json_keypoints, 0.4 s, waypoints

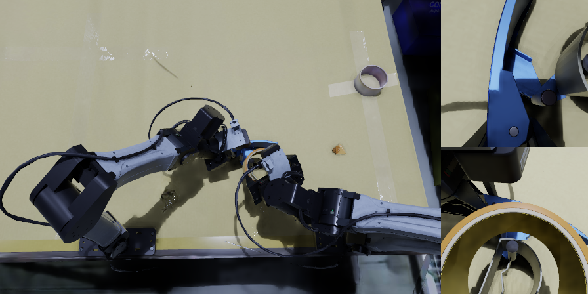R 166 -70 109, 68 41 -61, 52 -85 1, 91. L 235 8 39, 16 -56 -81, -96 -29 1, 24. Camera -49 26 892, 33 1 -94, -1 -100 -2
{"right": {"points": [84.5, -119.6, 182.0, 137.4, -23.2, 108.6, 195.3, -117.8, 109.9]}, "left": {"points": [215.1, 75.3, 135.7, 213.6, 1.1, 38.8, 255.6, 14.1, 38.3]}}

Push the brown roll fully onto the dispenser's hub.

{"right": {"points": [82.7, -112.7, 177.5, 150.1, -34.2, 107.2, 185.3, -95.2, 108.1]}, "left": {"points": [215.2, 75.4, 135.6, 225.2, 4.8, 38.6, 244.3, 10.7, 38.3]}}
